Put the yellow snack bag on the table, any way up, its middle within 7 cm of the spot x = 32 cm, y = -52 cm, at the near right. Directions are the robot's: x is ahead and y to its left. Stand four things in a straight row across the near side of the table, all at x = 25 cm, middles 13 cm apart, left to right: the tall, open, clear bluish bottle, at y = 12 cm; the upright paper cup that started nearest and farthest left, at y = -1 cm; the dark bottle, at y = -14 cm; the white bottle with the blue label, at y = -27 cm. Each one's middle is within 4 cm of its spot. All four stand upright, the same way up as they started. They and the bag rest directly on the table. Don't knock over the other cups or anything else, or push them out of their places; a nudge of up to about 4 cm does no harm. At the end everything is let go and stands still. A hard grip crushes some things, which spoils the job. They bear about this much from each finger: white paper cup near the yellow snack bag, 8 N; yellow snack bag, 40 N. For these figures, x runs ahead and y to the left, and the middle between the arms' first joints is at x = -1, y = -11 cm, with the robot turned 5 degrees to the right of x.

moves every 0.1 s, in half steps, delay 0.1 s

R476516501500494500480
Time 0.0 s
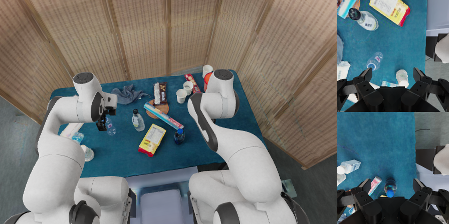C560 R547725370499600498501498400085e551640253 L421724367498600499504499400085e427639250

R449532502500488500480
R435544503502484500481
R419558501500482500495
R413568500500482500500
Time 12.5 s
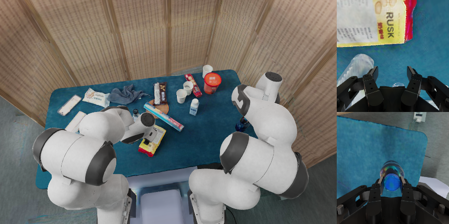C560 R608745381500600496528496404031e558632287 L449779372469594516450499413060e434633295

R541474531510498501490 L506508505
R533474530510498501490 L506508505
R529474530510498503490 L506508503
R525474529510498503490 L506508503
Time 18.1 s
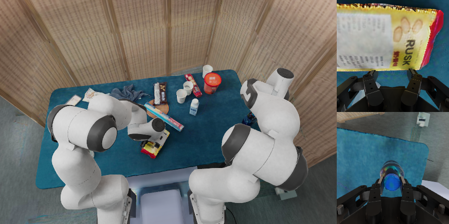C560 R618742386500600500529500404031e559632293 L464794371473595517452502412060e431640320

L570504450486494482500
L569504446486488480500
L570504438486480478500
L559504442488480482500
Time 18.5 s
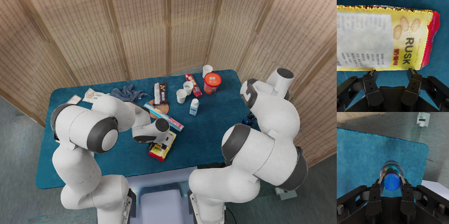C560 R618742386500600500529500404031e559632293 L475794366481598511457502410060e433640320

L563504439488474481500
L570504434488466479500
L580504431489460475500
L586504431491456475500
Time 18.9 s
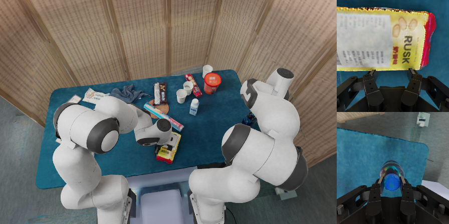C560 R618742386500600500529500404031e559632293 L485794359491599505470502405060e434640320

L592504436492454481500
L593504442495454487500
L576502456495464493500
L580500467496464496500
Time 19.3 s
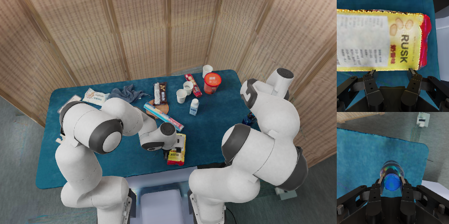C560 R618742386500600500529500404031e559632293 L497794351499600502492502400060e437641321

L585500476496460498500
L570502484496466500500
L578504485496464500500
L584504486496460500500
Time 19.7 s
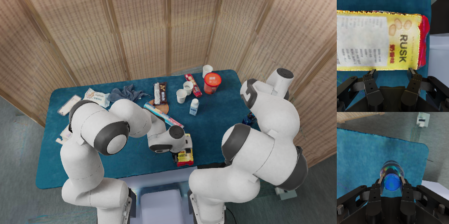C560 R618742386500600500529500404031e559632293 L508794348500600502510502401060e442643322

L572506490496466502500
L579504493496464502500
L587504496496460502500
L575504499496466500500
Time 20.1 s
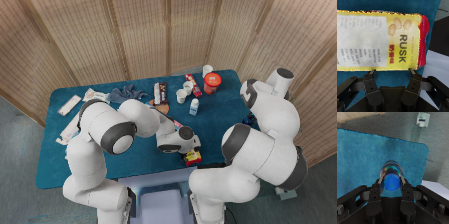C560 R618742386500600500529500404031e559632293 L519794347500600502528502404060e448645324

L582504503496466500500
L588504508494466499500
L574502509494470499500
L581502517494476499500
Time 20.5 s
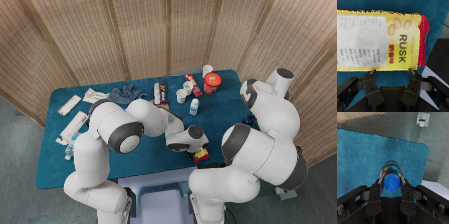C560 R618742386500600500529500404031e559632293 L530794348500600502545502411060e453649326

L584502524496480500500
L572502522496484502500
L579502527496490500500
L583500532496494500500
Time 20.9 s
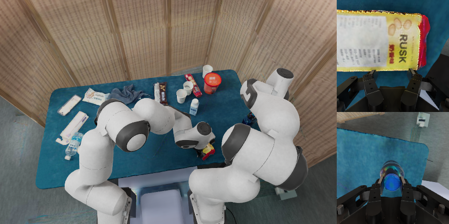C560 R618742386500600500529500404031e559632293 L540795353500600502553502415060e458653329

L573500527494496499500
L575498529494496499500
L575498529
L573498527
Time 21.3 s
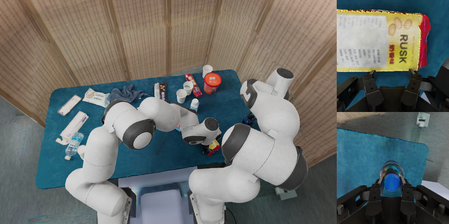C560 R618742386500600500529500404031e559632293 L549795359500600502555502417060e462658332

L558498517
L551496510494504499500
L545496507494504499500
L543492507494504499500
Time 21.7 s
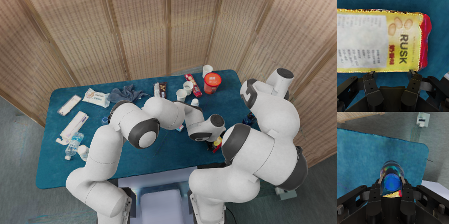C560 R618742386500600500529500404031e559632293 L556796363499600502556502417060e466663335

L542490505496504500500
L538490502496506498500
L536490500494506497500
L534490498494506497500
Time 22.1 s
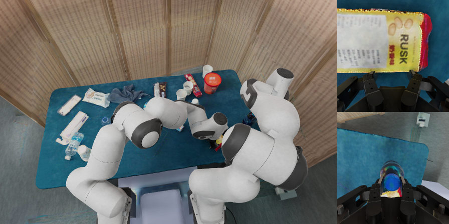C560 R618742386500600500529500404031e559632293 L559796366499600503556503417060e468666335

L532490500494504499500
L532490498494504499500
L529490493494504499500
L523490489494504497500
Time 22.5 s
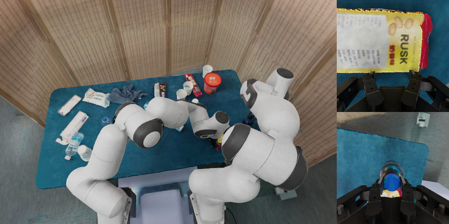C560 R618742386500600500529500404031e559632293 L561796368499600502556503418060e469668336

L519490488494504497500
L516488486494504497500
L516488488494506497500
L516488486494506497500
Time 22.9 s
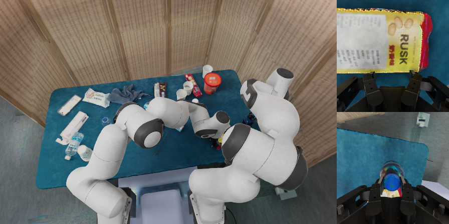C560 R618742386500600500529500404031e559632293 L562796368499600502556502417060e469668336

L515488490
L511490493
L504494496
L498496500
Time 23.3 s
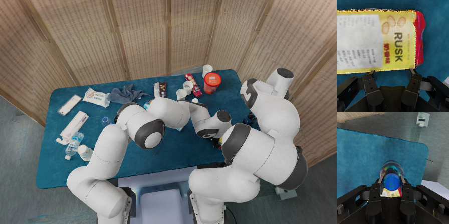C560 R618742386500600500529500404031e559632293 L565795366500600500555500416060e470668336

L494498501
L494498501
L494498499
L496496500
L496496498
L496496498
L496496498
L496496498
L496496498
L496498498
L496498498
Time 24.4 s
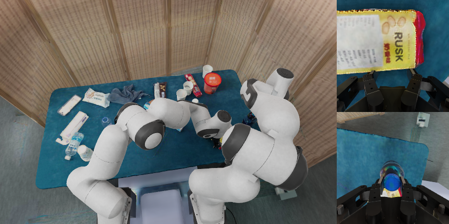C560 R618742386500600500529500404031e559632293 L564795367500600500554500416060e470668335

hold
hold
hold
hold
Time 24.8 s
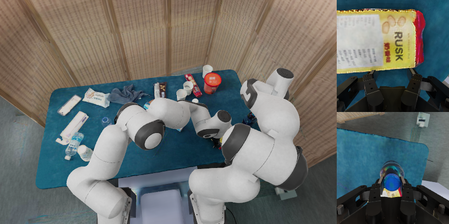C560 R618742386500600500529500404031e559632293 L564795366500600500554500416060e470668335

hold
hold
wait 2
L479484490
L458466479
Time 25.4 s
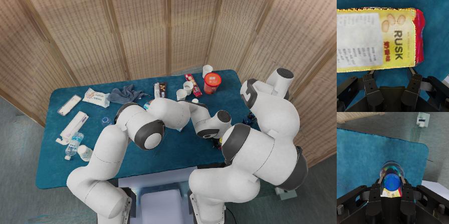C560 R618742386500600500529500404031e559632293 L564795366500600500554500416060e470667335

L448458476
L434448476500498500500
L424444481500498502500
L417444482498498502500
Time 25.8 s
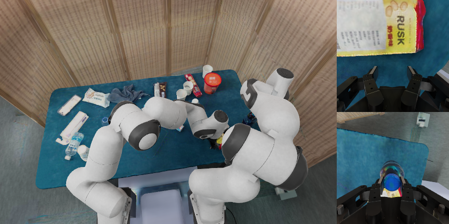C560 R618742386500600500529500404031e559632293 L557790363498600499555500417060e465661332

L413446488498498504500
L410448492496498504500
L408448495496498504500
L434462496
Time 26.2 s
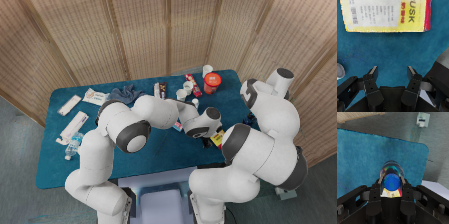C560 R618742386500600500529500404031e559632293 L544782362497600497558499418060e457652327

R473502493 L434460496498500504500
R445504486 L432458492497500506500
R420506477 L425452491495500506500
R426504475 L442460495
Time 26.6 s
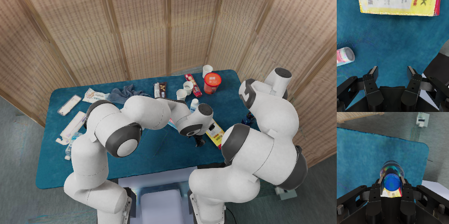C560 R615743386501600499529499404031e559632292 L533777362494600494559499419060e451645322

R417500468 L438456499500500504500
R414498464 L434454498500500504500
R404498461 L426450495497498506500
R419498467 L442460497
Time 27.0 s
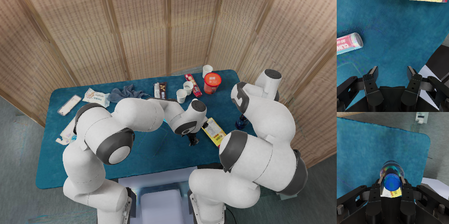C560 R605744384501600497529497404031e557632288 L523772361492599492560498420060e446640315

R415500466506498503490 L438456499500500504500
R411502468 L436454499498500504500
R403504465 L426450497498500504500
R421502471 L443458502
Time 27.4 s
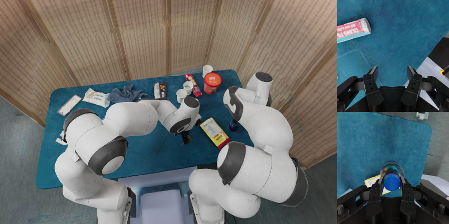C560 R595744381500600498529498404031e555632281 L513766361490599489562498422060e442637307

R417502470 L439458503500500504500
R413502468 L435456505
R403504467 L425452505497500506500
R421502471 L441462507
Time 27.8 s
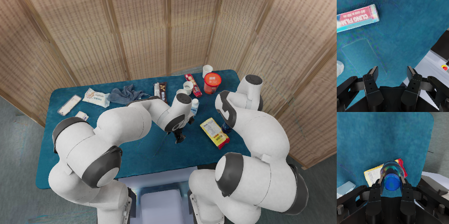C560 R584745378501600498529498404031e553633275 L503761361488598487563498422060e439634298

R417502468 L438460511500500504500
R413502468 L434460511500500504500
R403504465 L424458513498500504500
R417504470504500504490 L442466511
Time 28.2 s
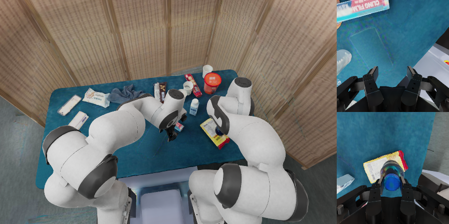C560 R574745376502600498529498404031e552634270 L492756362485598486564499423060e437633291

R411504468503500506490 L438466515500500502510
R407502467503500508490 L434466516498500504510
R395504464503502508490 L423464519498498504510
R413502468503502508490 L442470517
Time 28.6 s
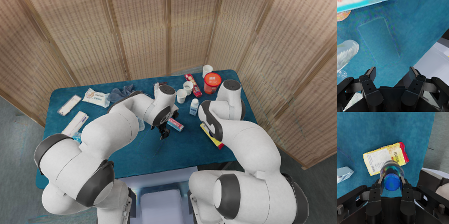C560 R564746373504600499530498405031e551635265 L481752364483597483566498425070e435632286

R412502464503500508490 L439470521500500504500
R408502461503500510490 L433470522497500506500
R398504458503502510490 L422468527497502506500
R416502464501502508490 L436474527499502506500
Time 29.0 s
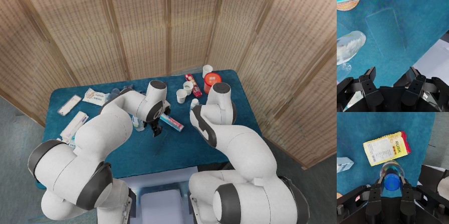C560 R553747371504600499530498405031e551636262 L472749366483597480568497427070e434632283

R414502462501500508490 L430474534499502508500
R412502462501500508490 L423474537499504510500
R402504458501502508490 L413472542499504512500
R422504463499502508490 L433474539501504510500
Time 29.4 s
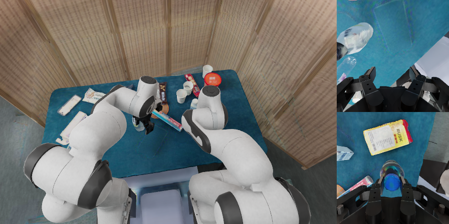C560 R542747368503600500530499405031e552637259 L461747368482596478569496428070e433632282

R420504461499502508490 L432474545499502510500
R416504460499502508490 L428474548499502510500
R406504457499502508490 L417474555499502512500
R424502463501500508490 L434478549499504510500
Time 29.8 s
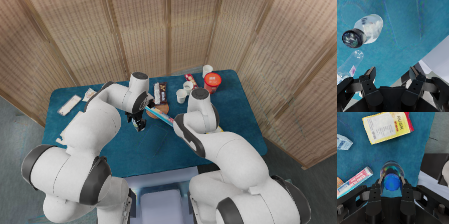C560 R531748366504600500529499404031e552637259 L451745372480595477571497429070e432632283

R422504461501500508490 L432482550497504510500
R420504463499500508490 L429484554495504509500
R410506461499502508490 L418486561493502511500
R427504467499502508490 L435490557495502509500
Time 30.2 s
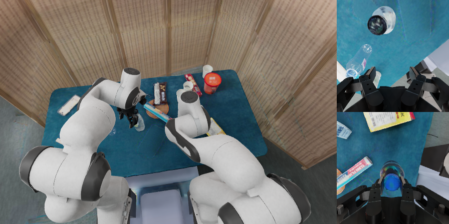C560 R520748362504600500530499405031e553637258 L440742376478595476571499430070e431632284

R421504469499502508490 L433494561493502509500
R417506472499502508490 L428494564493502509500
R404506473499502508490 L418492569491502511500
R420506481499502508490 L433494561493502509500
